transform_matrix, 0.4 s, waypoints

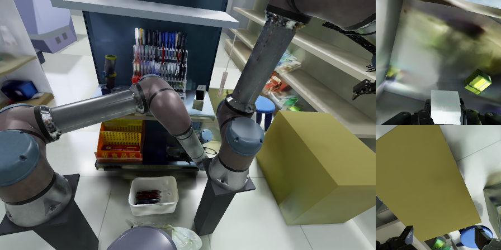R 97 -925 252, 36 -31 -88, 61 79 -3, 87. L 486 -303 -342, 58 12 -81, -26 97 -4, 40. Camera -339 5 566, 73 -25 -64, -23 -97 12
right matrix: -0.701 0.615 0.361 0.097 0.530 0.788 -0.312 -0.925 -0.476 -0.027 -0.879 0.252; gripper: 0.087
left matrix: -0.773 -0.257 0.580 0.486 -0.232 0.966 0.118 -0.303 -0.591 -0.043 -0.806 -0.342; gripper: 0.040

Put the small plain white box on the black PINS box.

right matrix: -0.701 0.615 0.361 0.097 0.531 0.788 -0.312 -0.925 -0.476 -0.027 -0.879 0.252
left matrix: -0.734 -0.176 0.656 0.381 -0.400 0.893 -0.208 -0.262 -0.549 -0.415 -0.726 -0.192; gripper: 0.000
